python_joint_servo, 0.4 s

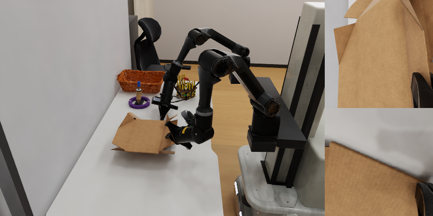R joints 24 150 -86 85 31 14, 405 -10 19, 14 62 -77, -92 -22 -34, 0. L joints 26 131 -38 72 -59 60, 345 276 109, 60 -60 -53, -65 2 -76, 3. Camera 276 1183 758, 9 -87 -49, -99 -11 0
right.servo_j([0.412, 2.617, -1.505, 1.484, 0.540, 0.236])
right.gripper.move(0.000)
left.servo_j([0.453, 2.278, -0.662, 1.259, -1.036, 1.049])
left.gripper.move(0.003)

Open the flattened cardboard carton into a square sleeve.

right.servo_j([0.412, 2.614, -1.504, 1.482, 0.539, 0.235])
left.servo_j([0.404, 2.219, -0.629, 1.228, -1.033, 1.026])
left.gripper.move(0.000)
